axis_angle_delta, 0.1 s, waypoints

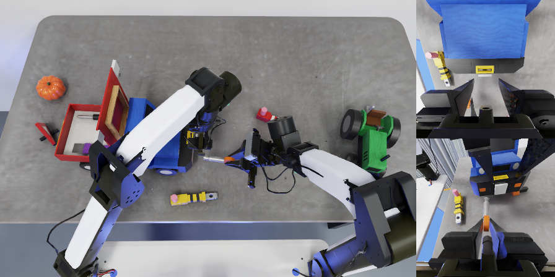R 282 -72 62, 8 80 -59, 98 -17 -10, 13. L 344 8 105, 3 10 -99, 100 -7 2, 55. Camera 9 -5 835, 41 -1 -91, -1 -100 1

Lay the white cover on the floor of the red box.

right position: -0.1 0.5 -0.1; rotation: 0.19 -0.68 0.71 7.5; gripper: 0.0
left position: -0.2 0.0 -0.2; rotation: 0.91 0.41 0.00 0.6; gripper: 5.5
